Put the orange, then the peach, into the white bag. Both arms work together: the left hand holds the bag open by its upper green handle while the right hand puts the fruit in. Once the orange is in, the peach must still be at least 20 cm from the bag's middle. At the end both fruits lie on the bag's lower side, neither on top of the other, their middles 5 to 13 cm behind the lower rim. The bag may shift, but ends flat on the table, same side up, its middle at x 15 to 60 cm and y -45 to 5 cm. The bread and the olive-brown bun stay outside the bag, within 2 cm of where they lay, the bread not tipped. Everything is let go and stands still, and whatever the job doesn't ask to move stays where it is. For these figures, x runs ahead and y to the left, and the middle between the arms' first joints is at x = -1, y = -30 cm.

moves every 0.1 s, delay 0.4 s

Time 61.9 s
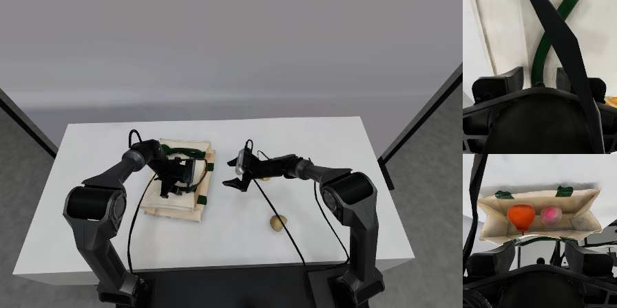C558 R495710361415550517479499402072 L456716350526597498524496597041

L486472499517500501500
L490481502512500501500
L493487505508500501500
L495491505505500501500
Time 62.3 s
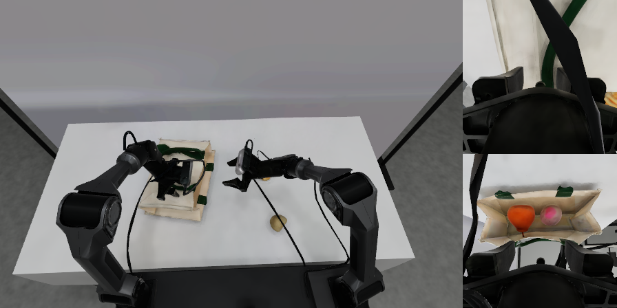C558 R495710361415550517479499402072 L455712346526596500525494597041

L496492505504500501500
L496492505504500501500
L496492505504500501500
L497494504503500501500
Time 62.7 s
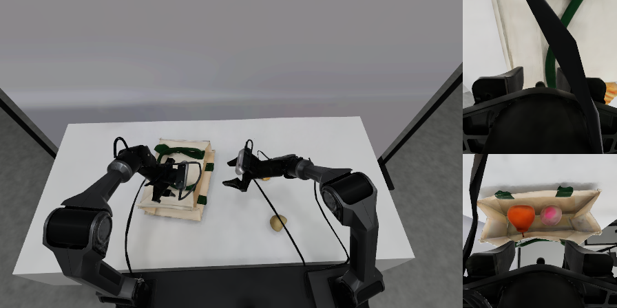C558 R495710361415550517479499402072 L453708345526596508525485596041

L498496503
L499497503
L499498502
L500498502
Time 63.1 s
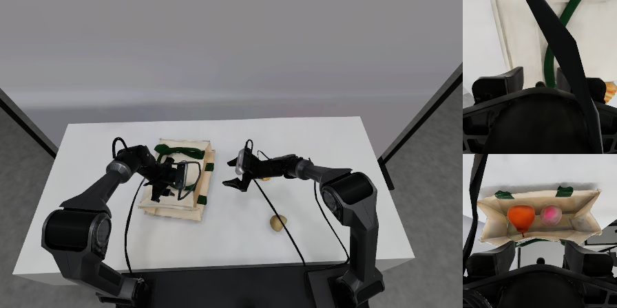C558 R495710361415550517479499402072 L452707345525596510525484595041

L500498502
L500499502
L500499501
hold
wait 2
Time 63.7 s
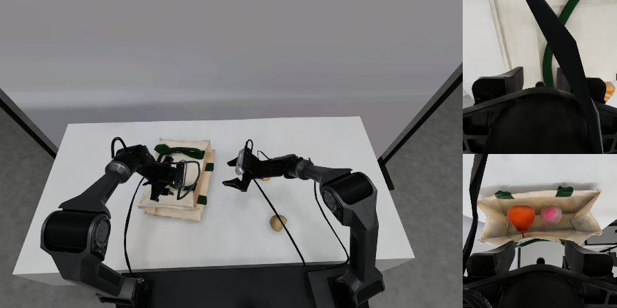C558 R495710361415550517479499402072 L452706346525596511526483595041

hold
hold
hold
hold
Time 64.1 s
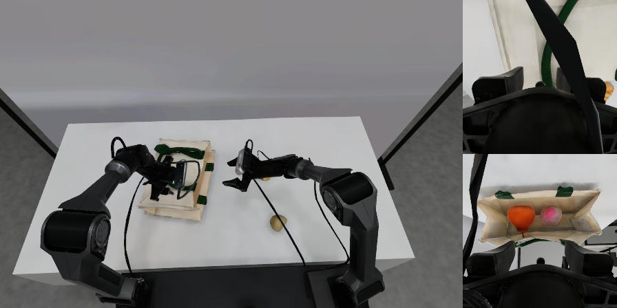C558 R495710361415550517479499402072 L452706346525596511526482595041

hold
hold
hold
hold
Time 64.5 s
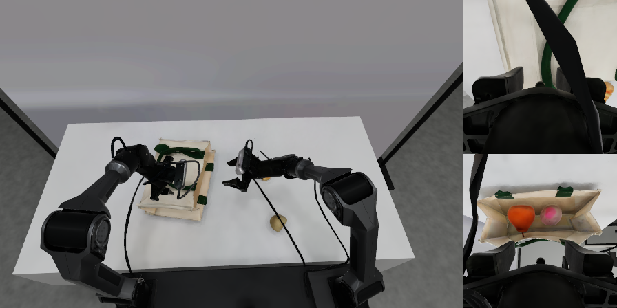C558 R495710361415550517479499402072 L451706346525596511526482595041

hold
hold
hold
hold
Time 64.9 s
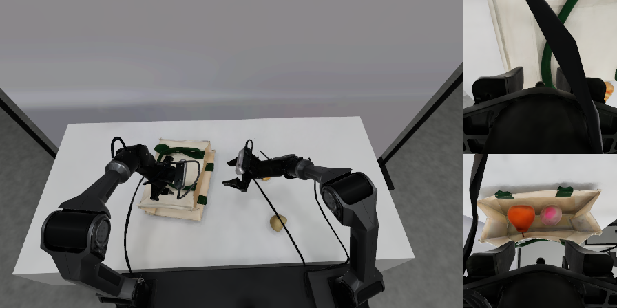C558 R495710361415550517479499402072 L451706346525596511526482595041

done
